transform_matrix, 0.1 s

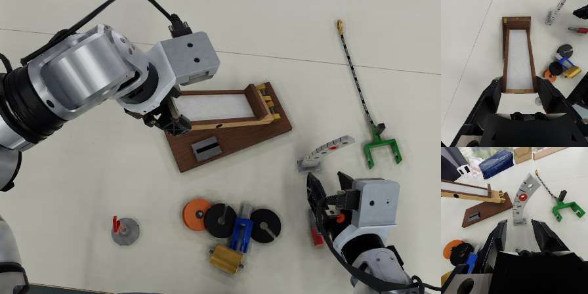R 263 -143 57, 85 31 -42, 22 -94 -26, 41. L 309 64 128, 16 -30 -94, -87 -50 1, 52. Camera 59 -22 681, 35 4 -94, 12 -99 0
right matrix: 0.476 0.218 0.852 0.263 -0.128 -0.941 0.313 -0.143 0.870 -0.258 -0.420 0.057; gripper: 0.041
left matrix: 0.468 -0.869 0.163 0.309 -0.816 -0.496 -0.296 0.064 0.338 0.006 -0.941 0.128; gripper: 0.052

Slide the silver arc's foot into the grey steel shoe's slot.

right matrix: 0.477 0.219 0.851 0.263 -0.128 -0.941 0.314 -0.143 0.870 -0.259 -0.420 0.057; gripper: 0.042
left matrix: 0.476 -0.864 0.162 0.309 -0.813 -0.503 -0.294 0.064 0.335 0.008 -0.942 0.128; gripper: 0.041
